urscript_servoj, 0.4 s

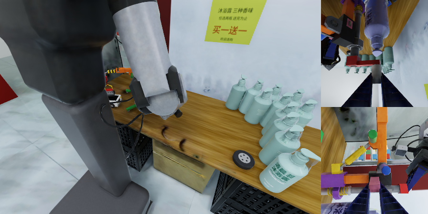R joints -4 -21 24 -64 -152 55 36, 349 -51 205, 56 83 4, -3 -3 100, 18. L joints -52 22 -18 -70 76 80 -27, 447 -36 303, 1 -70 -71, 100 0 1, 16. Camera -279 -440 585, 69 33 -64, 44 -90 1
servoj([-0.0774, -0.3672, 0.4272, -1.1085, -2.6522, 0.9559, 0.6213]) # right
rq_move(211) # right
servoj([-0.9133, 0.3919, -0.3201, -1.2232, 1.3258, 1.3979, -0.4780]) # left
rq_move(215) # left

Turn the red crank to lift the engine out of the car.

servoj([-0.0852, -0.3864, 0.4690, -1.1140, -2.7072, 0.9359, 0.5920]) # right
rq_move(227) # right
servoj([-0.8971, 0.3345, -0.3693, -1.3041, 1.2703, 1.3597, -0.5761]) # left
rq_move(232) # left
